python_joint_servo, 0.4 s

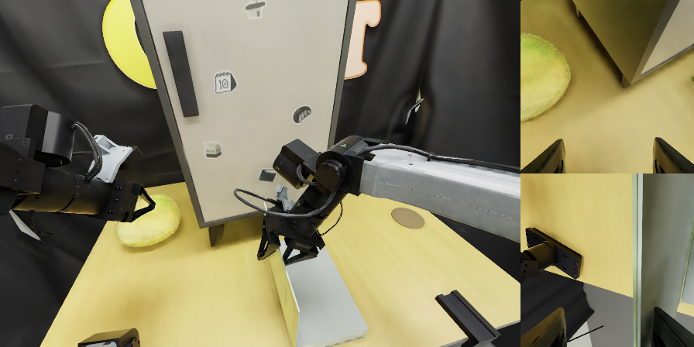R joints 51 100 94 -66 -28 41, 179 39 209, -19 51 -84, 20 -81 -55, 55. L joints 13 51 74 -73 14 16, 212 319 303, 67 -9 -74, -14 -99 0, 56. Camera -77 15 581, 82 13 -56, 13 -99 -5
right.servo_j([0.892, 1.739, 1.639, -1.148, -0.491, 0.713])
right.gripper.move(0.055)
left.servo_j([0.232, 0.891, 1.299, -1.275, 0.246, 0.283])
left.gripper.move(0.056)

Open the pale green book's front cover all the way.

right.servo_j([1.047, 1.923, 1.822, -1.110, -0.320, 0.910])
